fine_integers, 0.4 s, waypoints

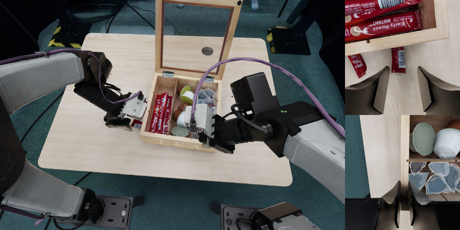R 195 -74 77, 3 66 -75, 100 -8 -4, 12. L 260 154 43, -17 -61 -77, -97 24 2, 48. Camera 60 -3 560, 41 6 -91, 7 -100 -3
19542,-7356,7738,-18837,-17165,-6708,1189,26037,15353,4347,15679,-19952,5343,4833

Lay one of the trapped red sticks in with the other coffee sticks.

20127,-7114,9338,-18817,-16770,-5918,0,26748,13799,3147,15805,-20085,5809,4852
